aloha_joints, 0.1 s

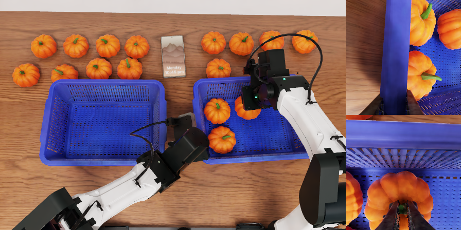R joints 6 104 74 -42 0 -2, 399 -209 86, 31 3 -95, 14 -99 2, 5. L joints -52 89 44 -1 -6 -62, 268 -49 92, 53 -45 -72, 6 -82 56, 17. Camera 46 35 896, 35 -1 -94, 1 -100 1
[-0.914, 1.550, 0.774, -0.021, -0.109, -1.074, 0.19, 0.104, 1.813, 1.284, -0.725, 0.004, -0.042, 0.05]

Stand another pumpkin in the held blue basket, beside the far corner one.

[-0.913, 1.554, 0.780, -0.037, -0.107, -1.078, 0.00, 0.101, 1.831, 1.267, -0.675, -0.001, -0.055, 0.00]
